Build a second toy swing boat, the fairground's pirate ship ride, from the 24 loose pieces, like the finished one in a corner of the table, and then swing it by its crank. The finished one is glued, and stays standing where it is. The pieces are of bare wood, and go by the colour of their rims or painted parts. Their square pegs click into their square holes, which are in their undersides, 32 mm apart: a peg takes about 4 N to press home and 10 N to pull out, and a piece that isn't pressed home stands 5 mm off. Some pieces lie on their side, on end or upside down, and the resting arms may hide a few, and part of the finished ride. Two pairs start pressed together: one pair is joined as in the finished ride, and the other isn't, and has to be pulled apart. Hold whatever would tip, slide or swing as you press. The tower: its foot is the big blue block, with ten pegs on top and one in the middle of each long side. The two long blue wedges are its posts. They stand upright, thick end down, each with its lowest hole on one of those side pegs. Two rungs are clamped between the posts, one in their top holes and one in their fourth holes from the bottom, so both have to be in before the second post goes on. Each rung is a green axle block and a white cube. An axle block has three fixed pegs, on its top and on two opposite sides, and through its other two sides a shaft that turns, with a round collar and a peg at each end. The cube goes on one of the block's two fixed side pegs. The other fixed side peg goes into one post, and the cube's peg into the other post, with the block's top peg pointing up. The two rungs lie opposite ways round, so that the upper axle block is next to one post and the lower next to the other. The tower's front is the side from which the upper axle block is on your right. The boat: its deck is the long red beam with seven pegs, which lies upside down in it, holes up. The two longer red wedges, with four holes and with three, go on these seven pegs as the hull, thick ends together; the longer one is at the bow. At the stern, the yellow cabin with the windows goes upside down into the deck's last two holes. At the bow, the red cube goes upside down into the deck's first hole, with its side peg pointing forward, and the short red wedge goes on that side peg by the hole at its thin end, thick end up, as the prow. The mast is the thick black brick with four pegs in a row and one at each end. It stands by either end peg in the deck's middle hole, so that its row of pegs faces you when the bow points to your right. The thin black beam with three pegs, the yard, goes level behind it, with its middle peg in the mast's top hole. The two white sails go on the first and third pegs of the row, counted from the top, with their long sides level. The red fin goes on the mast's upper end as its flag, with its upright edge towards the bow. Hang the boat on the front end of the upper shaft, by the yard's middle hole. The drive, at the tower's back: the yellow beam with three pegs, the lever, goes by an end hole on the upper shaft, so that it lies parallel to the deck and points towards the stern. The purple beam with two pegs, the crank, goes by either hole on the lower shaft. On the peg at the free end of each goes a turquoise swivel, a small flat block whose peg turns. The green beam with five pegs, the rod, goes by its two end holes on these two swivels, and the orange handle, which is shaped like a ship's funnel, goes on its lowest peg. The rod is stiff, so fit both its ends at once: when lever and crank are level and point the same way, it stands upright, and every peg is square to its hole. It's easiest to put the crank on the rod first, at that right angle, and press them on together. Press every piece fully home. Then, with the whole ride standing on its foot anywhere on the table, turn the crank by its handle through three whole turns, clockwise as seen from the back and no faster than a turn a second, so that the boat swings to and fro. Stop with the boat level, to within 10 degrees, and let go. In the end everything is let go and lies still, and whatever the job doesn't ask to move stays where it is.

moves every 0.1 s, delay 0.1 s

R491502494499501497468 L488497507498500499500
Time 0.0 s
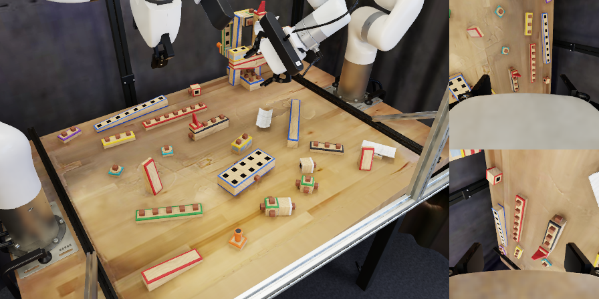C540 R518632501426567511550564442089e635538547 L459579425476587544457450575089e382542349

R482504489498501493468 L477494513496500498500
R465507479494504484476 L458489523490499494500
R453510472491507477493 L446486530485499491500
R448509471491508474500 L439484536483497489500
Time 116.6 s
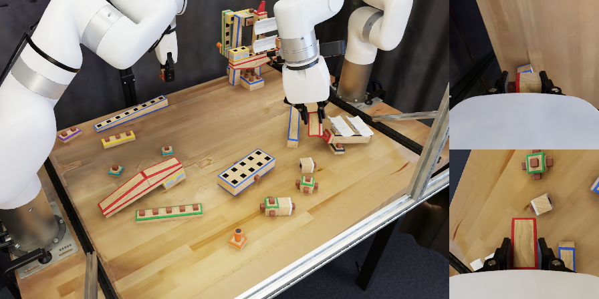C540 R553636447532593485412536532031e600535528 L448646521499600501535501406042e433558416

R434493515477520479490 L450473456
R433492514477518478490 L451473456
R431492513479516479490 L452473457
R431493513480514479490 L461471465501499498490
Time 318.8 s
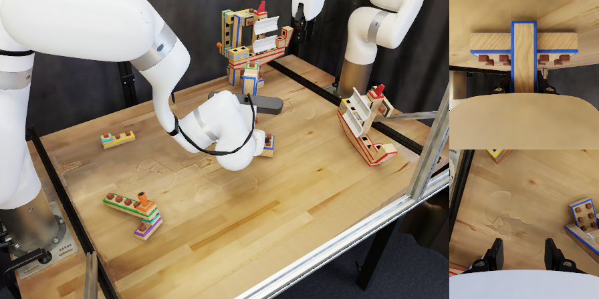C540 R553603496500600500447500415048e636542563 L512654454514551585401499517031e429545394

hold
L500499500501500500515
L500499500501500500515
L501500500500500500513
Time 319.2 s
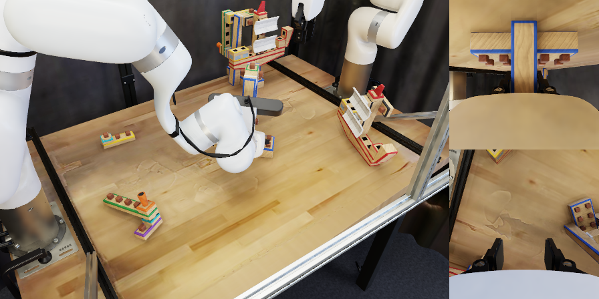C540 R553603496500600500447500415048e636542563 L513655454514550585401499517036e430546394

hold
hold
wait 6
R508503492501497498509 L498495492
R516505484502494496509 L497490483
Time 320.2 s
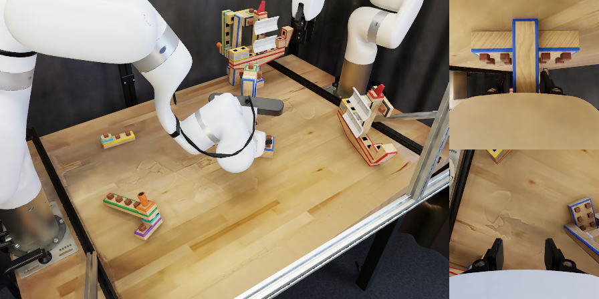C540 R553603496500600500447500415049e635542563 L512654454514550585401499516045e429545393

R528509470504485490506 L492480469495501500500
R537511461505478485500 L485475460491501501500
R541514456505473481500 L475470463481501502500
R541513454504471478500 L466472466470501504500
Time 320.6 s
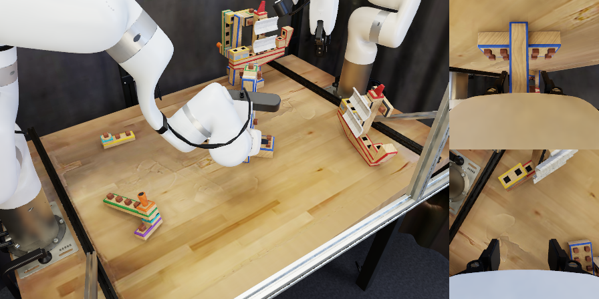C540 R566607483517598507471512405056e626538557 L507647441512561578401498517045e418539389

R541514454503472477500 L463469477468498504500
R522508472501485488500 L478481487480499502500
R522508473500486488500 L480483490479499502500
R517503481499490490500 L483489488481500503500
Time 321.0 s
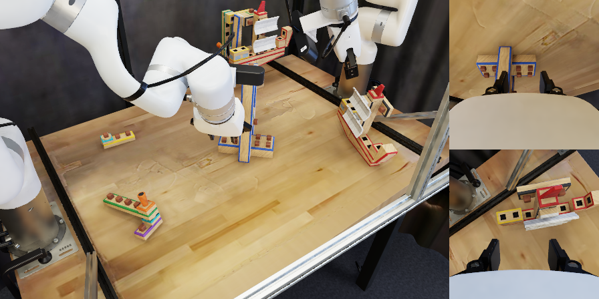C540 R581612468538591519508517402056e613534542 L495639430507588547402499518045e397534383

R519511482501493493500 L479478486477498502500
R523513479499493493500 L466476473466500506500
R523520489500494495500 L474471483475498502500
R515521501 L482478489486498500500
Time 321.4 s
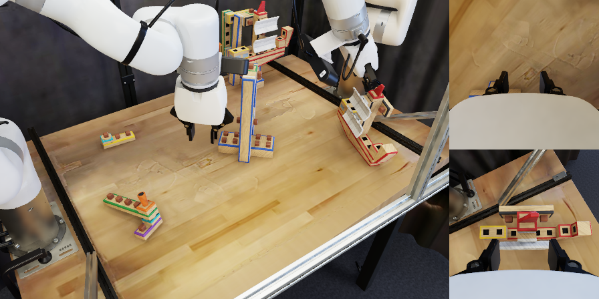C540 R589616461546586523520515403056e608534535 L484633422500599512402498518045e388533381

R507513505 L490490493494500500500
R503504503 L498496500
hold
hold
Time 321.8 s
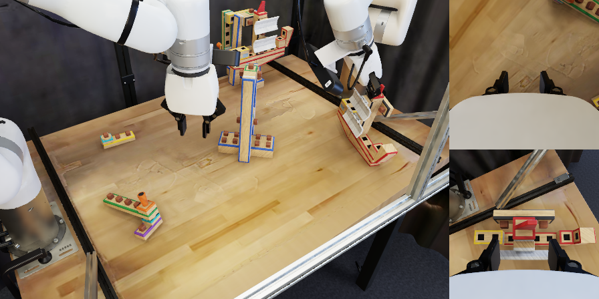C540 R592621461546585524522515404056e609534535 L480627419500600500401500517045e384533380

R506509503
R511519506
R514524509
R513523509
R510516507
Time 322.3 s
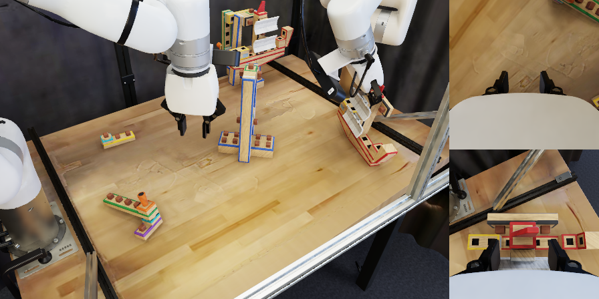C540 R596628462546586523522514403056e610534536 L480627419500600500401500517045e384533380

R507511505
R503505502500499500460
R502501501501499500460
R501500500500500501460
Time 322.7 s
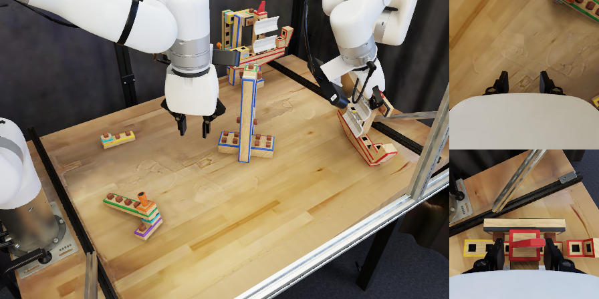C540 R598632464546585524523515404046e610534536 L480627419500600500401500517045e384533380

R500500499500500500469
R500500500500500500469
R500500499500500500469
hold
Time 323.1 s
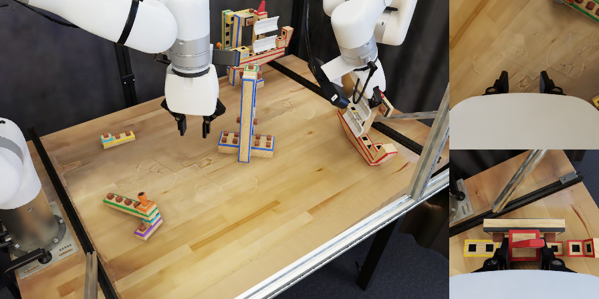C540 R598632464546585524523515404031e610534536 L480627419500600500401500517045e384533380

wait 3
R500490500 L504500502503507500512
R500480500 L508500505507514500512
R496474498498499501490 L513500507512525501509
R494474498497498501490 L515500508517534501500
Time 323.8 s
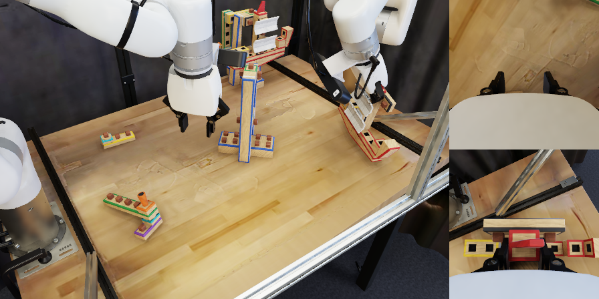C540 R599627465546585525523516404031e611534538 L482627421501600509406498533055e384533380

R488480498494492501490 L514501506519536504500
R482487498491486502490 L512501505519536507500
R479491498491483503490 L512501505520536510500
R478493498490481503490 L511501506521535512500
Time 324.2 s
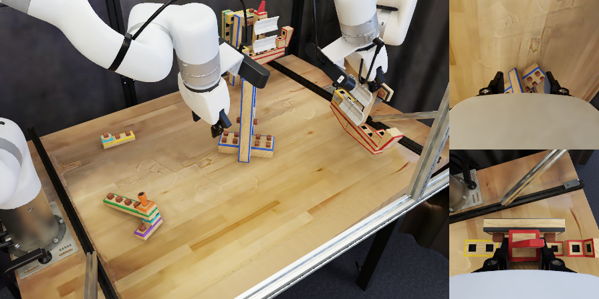C540 R593621464540588524538508408031e612534540 L488626425506593536437476574057e385533380

R480495497490479503490 L511502504521533515500
R481495498491479503490 L510502505521532517500
R484496498492479503490 L511502504521531520500
R484496499492479504490 L510501505522529522500
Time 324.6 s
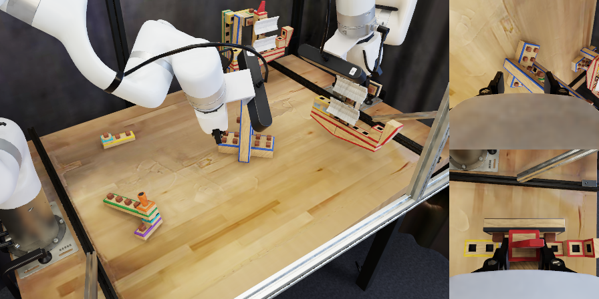C540 R585619464529593523566498425031e612534541 L493625429510579561488440579057e389533380

R485496499492479504490 L511501504522527524500
R485496500493479503490 L511501504522525525500
R485497500495478503490 L512501504523523527500
R486497499495478504490 L511501504523521528500
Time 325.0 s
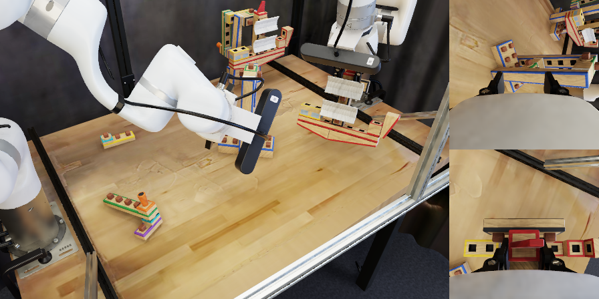C540 R578618464517596520587495451031e613534544 L497624432513558581542423549057e397534381

R487497499495478504490 L513501503523518530500
R487496500496478504490 L512501505524516531500
R486497500498478504490 L514502504523513532500
R487497499498477504490 L513502505523510533500
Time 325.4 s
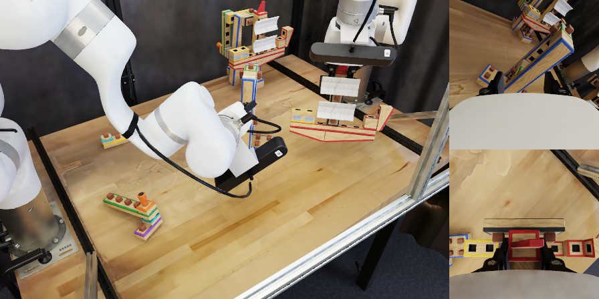C540 R572617463504598518599499484031e614534546 L502623435515532594582443506057e410536383

R487497499498477504490 L516502506523508533500
R487497499499478504490 L516502507523506532500
R487497499500478504490 L514502511517503524500
R487497499500477505490 L511503514512500516500
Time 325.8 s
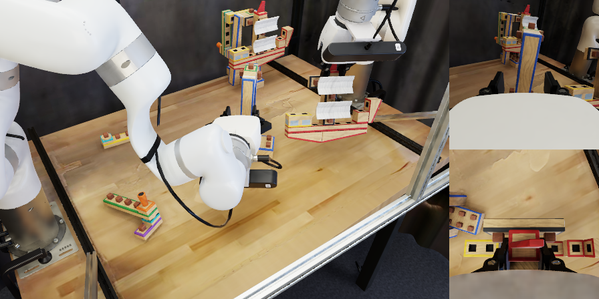C540 R566616463492598516598505519031e615534548 L509623438517506598598489484057e424541384

R486497500501478505490 L507500521506499508500
R487497500502478505490 L505502524
R487497499503478505490 L501499517
R487497499503478505490 L499500506
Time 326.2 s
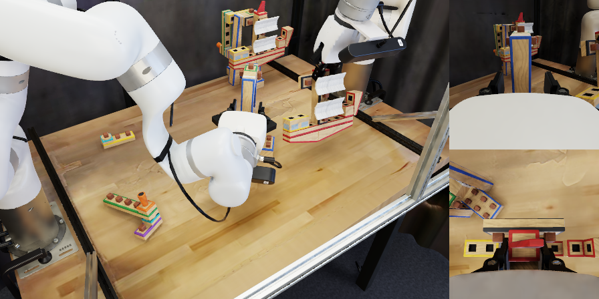C540 R560615463480597514585511552031e615535551 L512623446517500599599501483057e429544386

R486497500504478505490
R485497500505479505490
R485497499506479505490
R484496500506479505490
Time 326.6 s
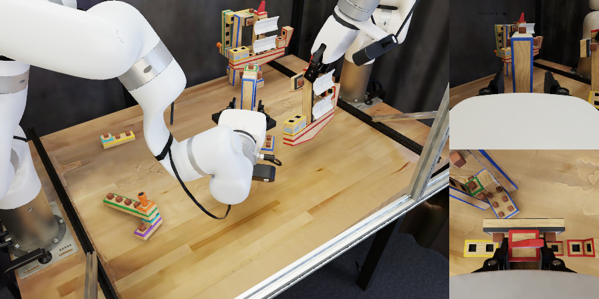C540 R554614462468594512562511578031e615535552 L512623446516500599599501484057e429544386

R483496500506479506490
R482496500507479506490
R481497500507481505490
R479497500507484505490
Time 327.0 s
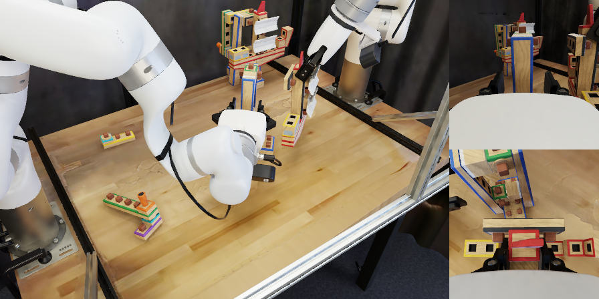C540 R546612462456590509532506594031e615535553 L512623446516500599599501484057e429544386

R480497501505488504490
R481498501504492502490
R479499503502497501490
R477499503
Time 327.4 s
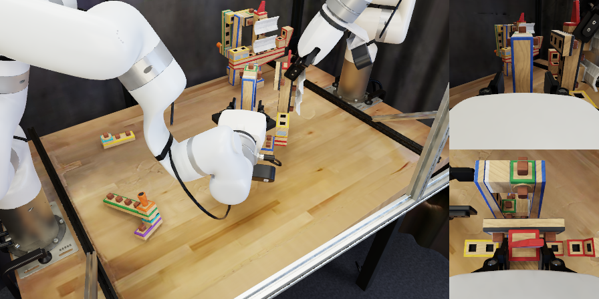C540 R539611462451587508516500599031e614535553 L512623446516500599599501484057e429544386

R486499503
R495499502
hold
hold
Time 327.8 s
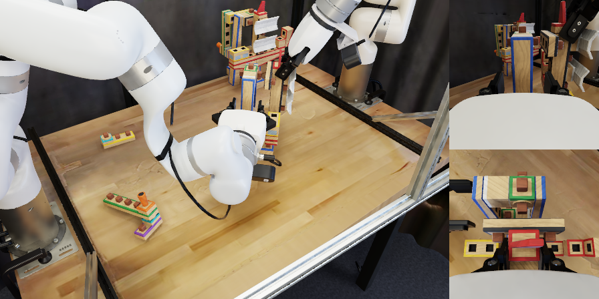C540 R533611463451587508517500599031e614535551 L512623446516500599599501484057e429544386

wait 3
L501500508
L502499516
L500499520
L500499519
L501499514
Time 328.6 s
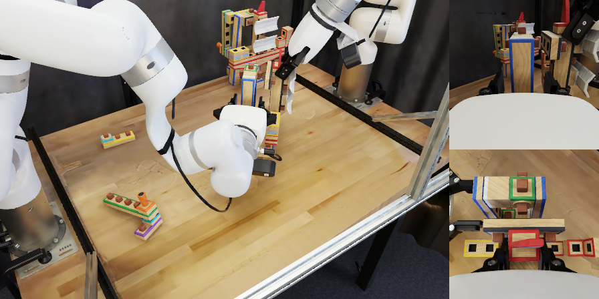C540 R533611463451587508516500599031e614535551 L512623452517500599599501483057e429544387

L500499510
L500499504500500499460
L499499502500500499460
L500499501500500500460
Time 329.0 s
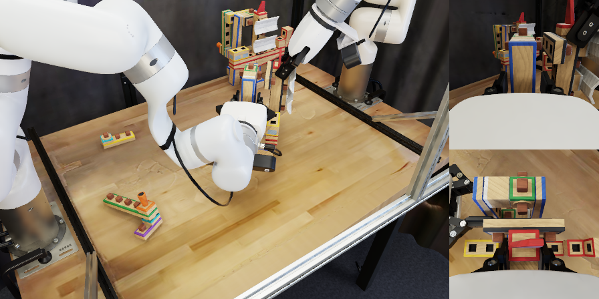C540 R533611463451587508516500599031e614535551 L513623455516500599599500484047e429544388

L500499501500500500469
L500499501500500500469
L499500501500500500469
L499500501
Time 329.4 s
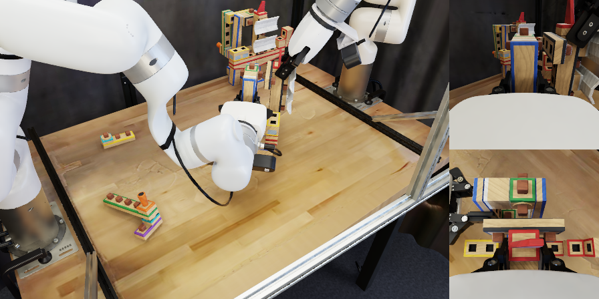C540 R533611463451587508516500599031e614535551 L513623455517500599599500483031e429544388

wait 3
R498499499
R497499499
R495500500
R494501501
R495501501
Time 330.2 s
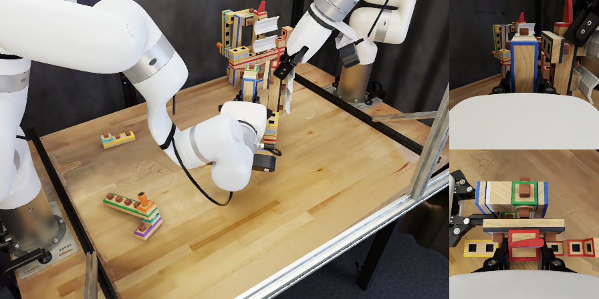C540 R532611463450587508516500599031e613535551 L513623455517500599599500483031e429544388

R497500501
R498500501
R497500502
R498500501
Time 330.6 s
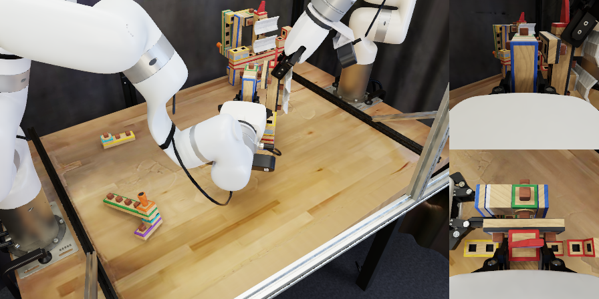C540 R531611463451587508516500599031e613535550 L512623455517500599599500483031e429544388

hold
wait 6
R502500500
R505500500
R504500499
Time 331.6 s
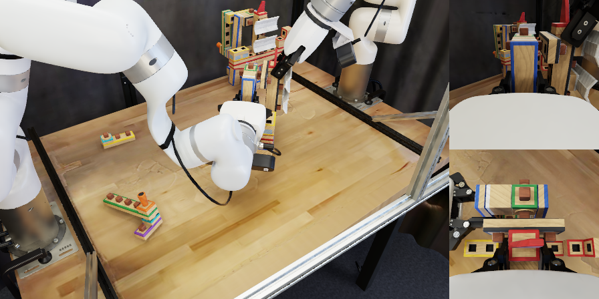C540 R531611463451587508517500599031e613535550 L512623455516500599599500484031e429544388

R502501499
hold
R500501500
R498501501
R497501501
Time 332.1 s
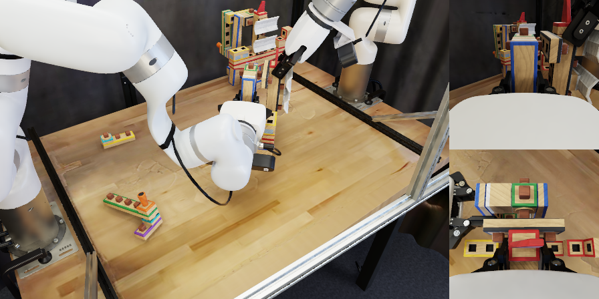C540 R531611463450586508516500599031e613535551 L512623455516500599599500484031e429544388

R498501501
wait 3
R499500501
R498500501
R498500501
